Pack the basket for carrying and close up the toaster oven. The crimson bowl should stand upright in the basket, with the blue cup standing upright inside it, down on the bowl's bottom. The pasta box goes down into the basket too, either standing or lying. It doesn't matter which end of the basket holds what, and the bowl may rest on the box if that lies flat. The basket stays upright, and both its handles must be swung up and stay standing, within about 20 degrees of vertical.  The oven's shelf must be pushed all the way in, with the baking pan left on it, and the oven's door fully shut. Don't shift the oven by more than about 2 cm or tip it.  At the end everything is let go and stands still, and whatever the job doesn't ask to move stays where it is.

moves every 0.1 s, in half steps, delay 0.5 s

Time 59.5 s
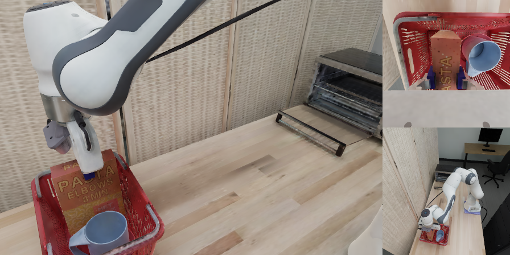C531 R451601365501600500449501586029e555489355

R487532502
R487524502
R487518502
R487514502
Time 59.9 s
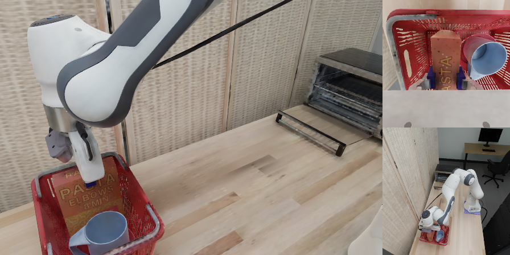C531 R451606365501600499449501586029e553491356

R489512501
R492508501
R492504501
R493502502
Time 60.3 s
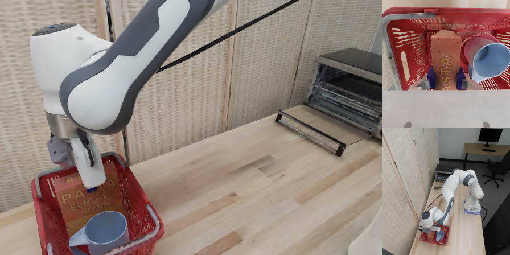C531 R451608366501600500449501586029e552492356

R496502502
R497502500
hold
hold
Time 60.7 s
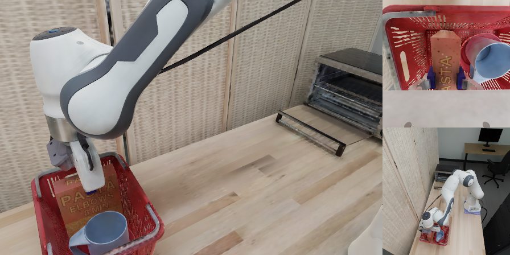C531 R450609365500600500450500586029e551492356

R500502500498500499527
R500502500498500499527
R503504500498500499515
hold
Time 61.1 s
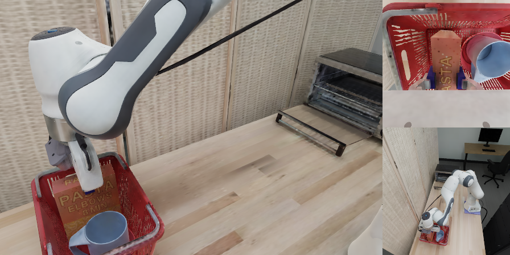C531 R449609366500600500450500586029e550493356

R503496500
R502492501
R502492501
R503492500
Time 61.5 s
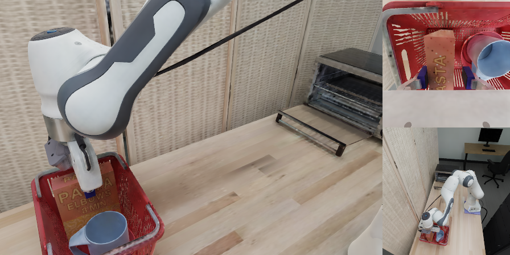C531 R449610366500600500450500586055e550493356

R506494500
R506494500
R506494500
R506494500
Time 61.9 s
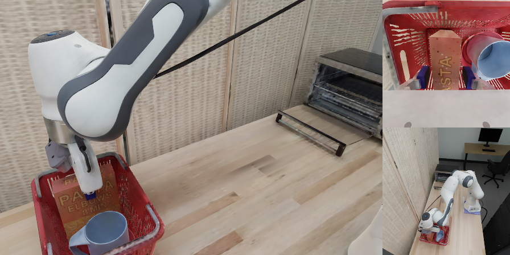C531 R449610366500600500450500586055e550493356

R506496500
R507498498
R507500498
R505500497
R505500497
R504500495
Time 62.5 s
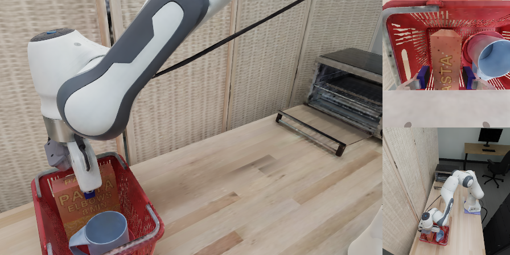C531 R448610366500600500450500587055e550493356

hold
hold
hold
hold
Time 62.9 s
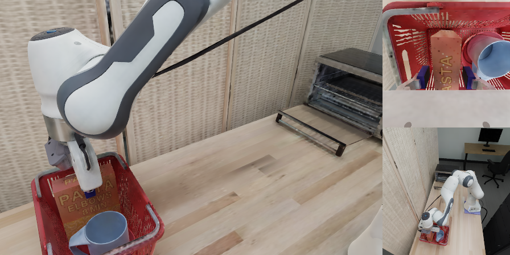C531 R449610366500600500450500587055e550493356

hold
R499484502
R499468502
R494432500500496500500
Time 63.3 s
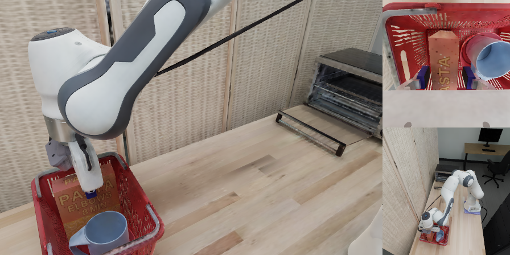C531 R449609366500600500450501587055e551492356

R489400501500494500500
R476410500490468499500
R466432499481444497500
R456466501474426496500
R445492505470418495500
R434508506469414496500
R424516505466414497500
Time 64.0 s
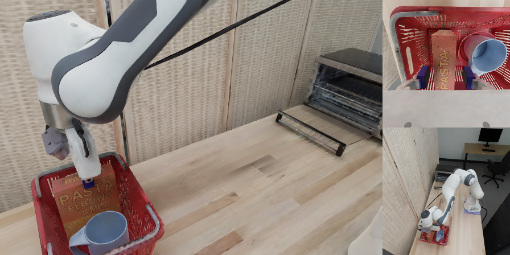C531 R449597365501600497443503582055e554490356

R419520504463414502500
R418520503459416507500
R418522505457418510471
R420522507455420511471
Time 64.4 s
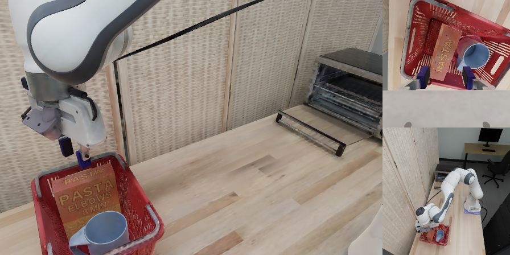C531 R446591364507599488418512555055e553492359

R427524508456422514484
R431528509456424514500
R433544510461434514500
R431558512467444511500
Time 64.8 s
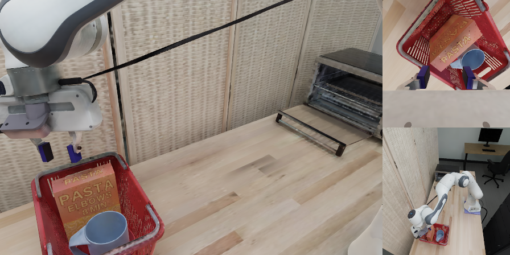C531 R438591364515595474402517505035e544504366

R440570511478460510500
R450576509485474508500
R464564508493486505500
R475546510499494502500
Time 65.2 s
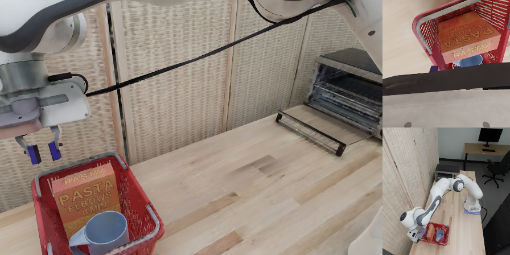C531 R432591363522589461407507464027e535518369

R482530511
R485524511
R488522511
R489526509
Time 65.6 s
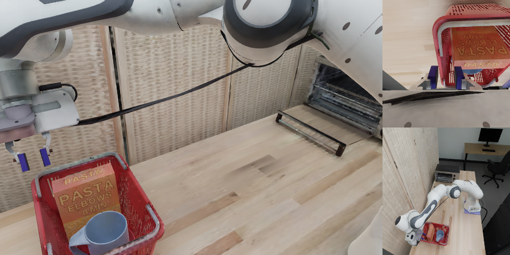C531 R427597363525586456413500450027e529530369

R489524506
R491516508
R492504509
R496494507
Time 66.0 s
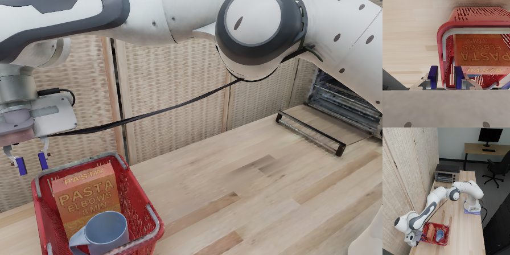C531 R426598363526586455414499449027e527536367

R499490507
R500492503
R503496500
R503498497
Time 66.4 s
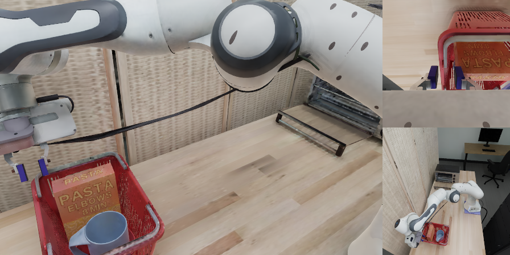C531 R425603363526586456414500449027e526539366

R504500498
R504500498
R504500501
R504500501
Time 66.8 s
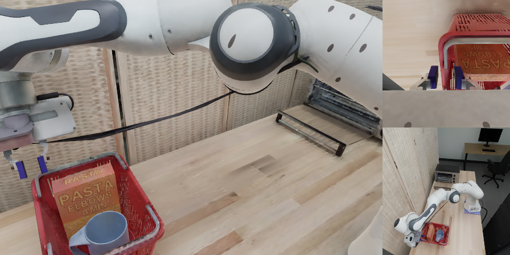C531 R424601364525586456413500450027e525540366

R504500501
R504498498
R503498500
R501496498
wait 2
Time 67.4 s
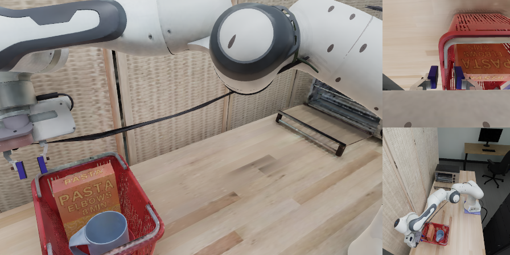C531 R425602364525586457414500450027e525540366

hold
hold
hold
hold
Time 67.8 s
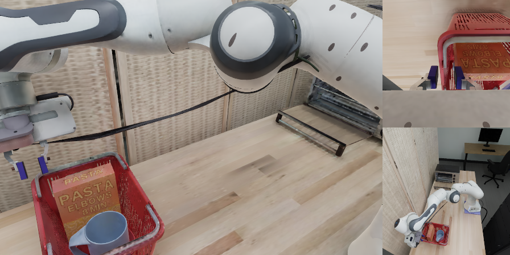C531 R425601364526587457414501449027e526540366

R496500499
R497500497
R497500497
hold
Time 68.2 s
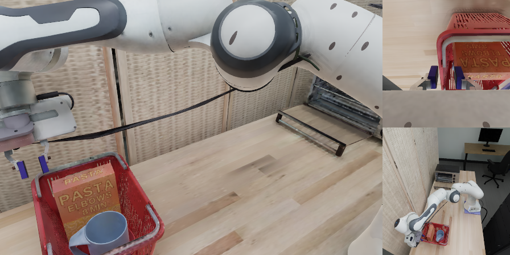C531 R425601364526587457414501449027e526539366

hold
hold
R498508499
R500516500
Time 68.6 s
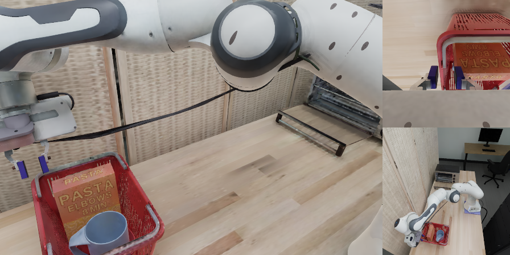C531 R425601364526587457414501450027e526539366

R499530502
R499542502
R497542503
R497540503
R496528502
R496518502
R496512502
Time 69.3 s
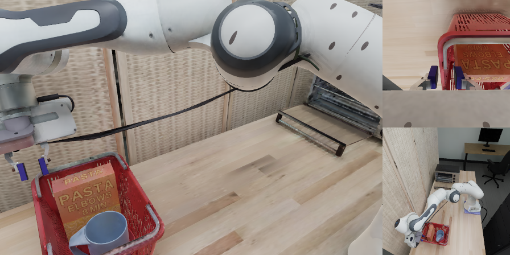C531 R425603364526587457413501450027e526539366

R495510503
R495510503
R496510502e498508499
R495508503e498508499
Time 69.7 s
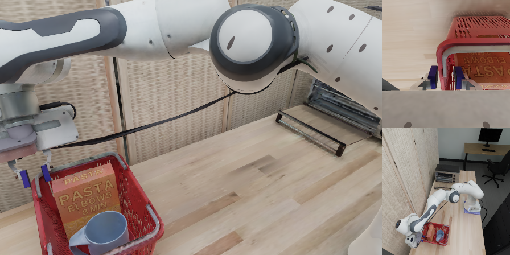C531 R425607364526586456413501450027e526541367

R495506503
R495504503500498503473e498506499
R497502503502498501473
R499500502502498501489
R499500502502500501495
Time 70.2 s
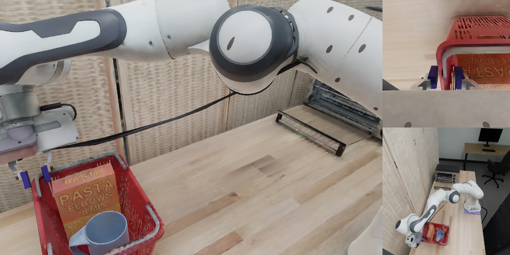C531 R425608364526586456413501451027e526541367

R500500500502500501495
R502500501500500500495
hold
hold
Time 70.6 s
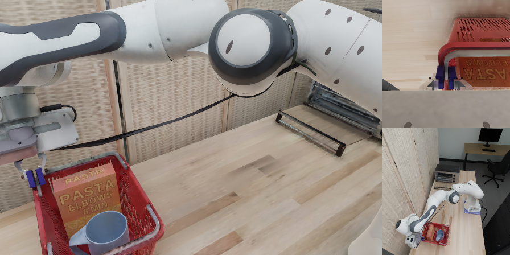C531 R425608364525586456413500450006e525542366

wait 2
R502498501506500502495
R502496501510500506495
R503486500525500514495
R507478498538500520495
R518474495550502525495
R531470492555502525495
R545468491560504526495
R553466494561506524495
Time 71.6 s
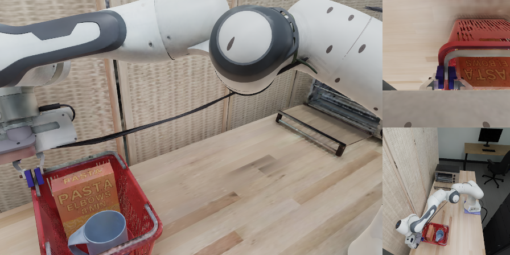C531 R422608365520591462414498450006e527535367

R558468495563508526495
R559468496561510527495
R559470496563510528495
R558472495562510530495
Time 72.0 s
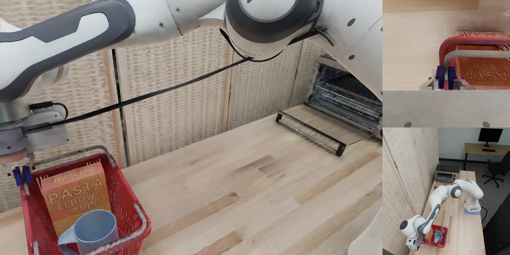C531 R418605363503599488415496447006e532520365

R556476493560510531495
R553476494559510533495
R551478494558512534495
R548480494555512535495
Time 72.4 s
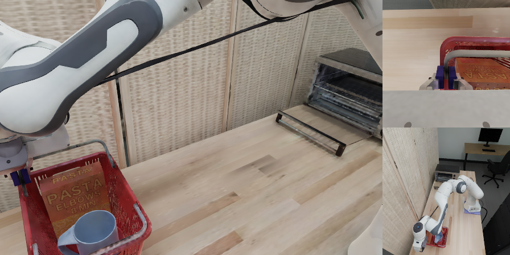C531 R420603361488598515416498446006e537508359

R542482494553510536495
R538482496553510536495
R534484503549512532495
R529484507542512528495
